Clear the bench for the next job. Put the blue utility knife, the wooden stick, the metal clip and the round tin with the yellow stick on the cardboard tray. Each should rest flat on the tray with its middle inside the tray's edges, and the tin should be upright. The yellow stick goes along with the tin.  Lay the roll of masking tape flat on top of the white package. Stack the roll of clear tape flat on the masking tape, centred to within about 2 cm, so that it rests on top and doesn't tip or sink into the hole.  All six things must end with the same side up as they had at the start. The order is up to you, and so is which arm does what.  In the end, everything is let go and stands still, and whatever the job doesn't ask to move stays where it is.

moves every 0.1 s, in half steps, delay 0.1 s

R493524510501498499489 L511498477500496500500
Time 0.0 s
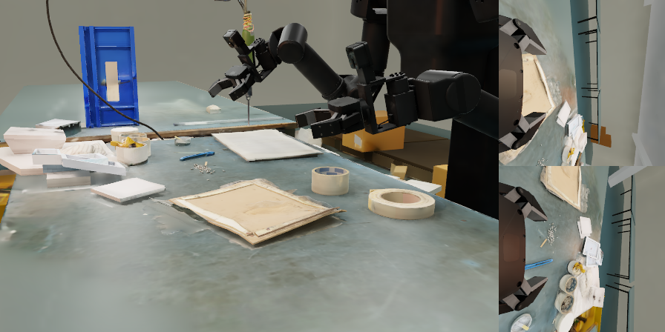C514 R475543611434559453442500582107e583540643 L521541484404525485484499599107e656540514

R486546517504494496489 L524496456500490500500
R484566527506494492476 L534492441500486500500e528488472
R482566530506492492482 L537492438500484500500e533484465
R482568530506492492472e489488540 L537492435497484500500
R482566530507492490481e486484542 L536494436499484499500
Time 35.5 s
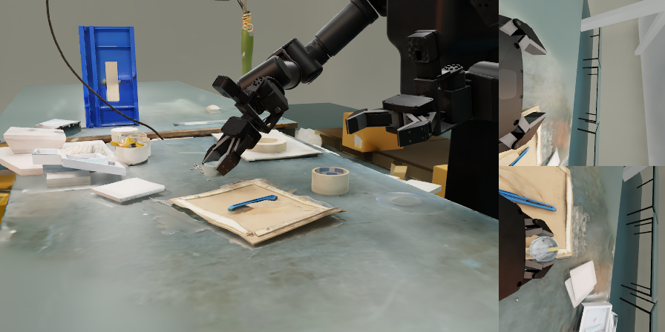C514 R481571518442571460443500582054e539517619 L545537442417525450448499586107e669532502

R509502455
R506510466499494501490
R503518466
R510520462500494500490
R506510475
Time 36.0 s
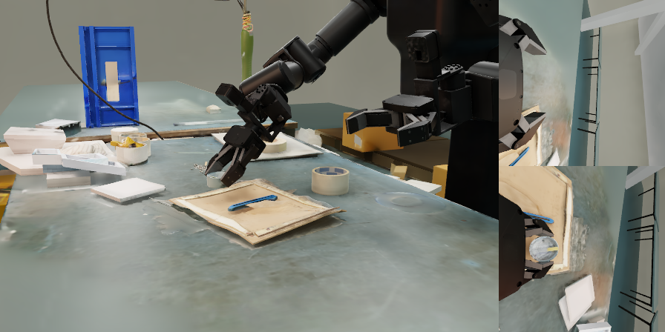C514 R484575507445571456438501579054e540516611 L545537442417525450448499586107e669532502

R499512490
R497516494
R501518496
R503518497
R503514497e494492494
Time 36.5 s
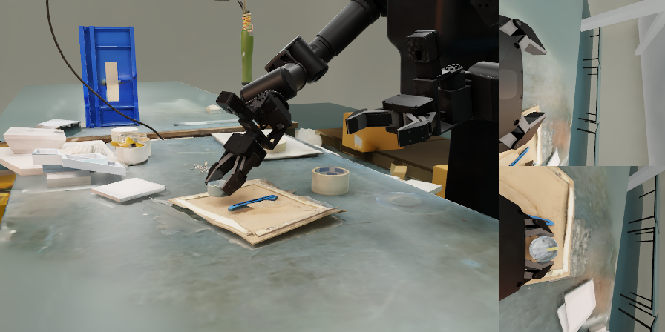C514 R484579506445571456438500578054e540516607 L545537442417525450448499586107e669532502

R501514496e493490496
R494510500
R494510500
R499504496
R501500496500498500514
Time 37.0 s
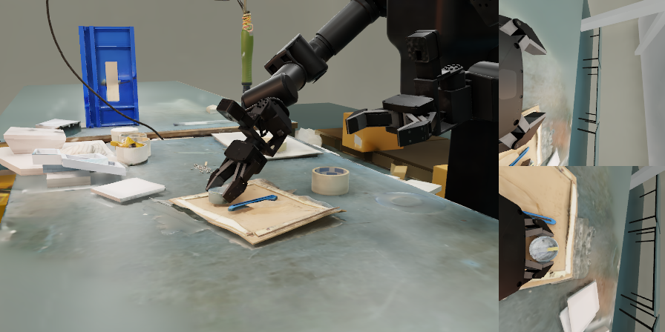C514 R484582506445571456438500578054e540515607 L545537442417525450448499586107e669532502

R500500497500498500514
R500500500501498501513
hold
R499496499
hold
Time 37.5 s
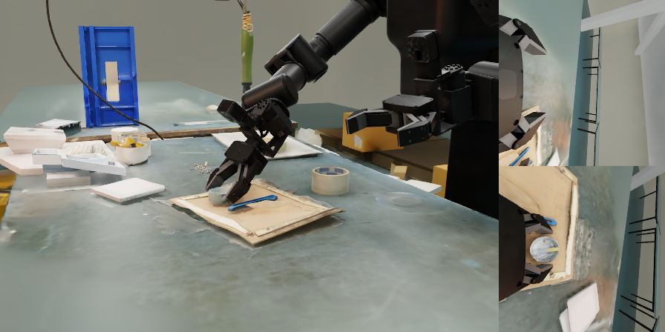C514 R484582506445571456437500578067e540515607 L545537442417525450448499586107e669532502

hold
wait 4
R500472500
R500444500
R514428506500494497500
R532434516503488494500
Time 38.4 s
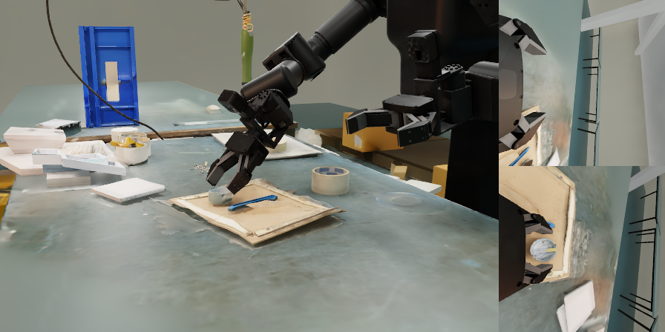C514 R486574506447572456436500577067e538513610 L545537442417525450448499586107e669532502

R548454523504484493507
R556468526504480493507
R561482530507478493509
R562488531509478492505
R564492530510478493508
